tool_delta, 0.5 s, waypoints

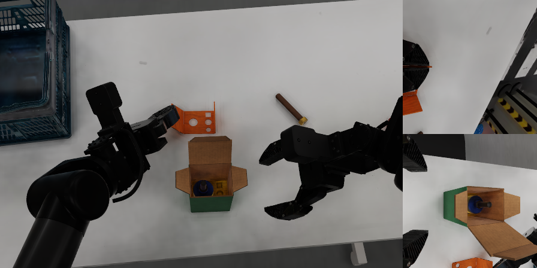R 123 811 238, -58 81 -3, -5 1 100, 84. L -66 863 418, 37 60 71, 85 -53 1, 2. Camera 905, 0 92 39, 100 0 0

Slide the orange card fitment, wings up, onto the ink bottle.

R500500500500500500499 L500504493509490542498
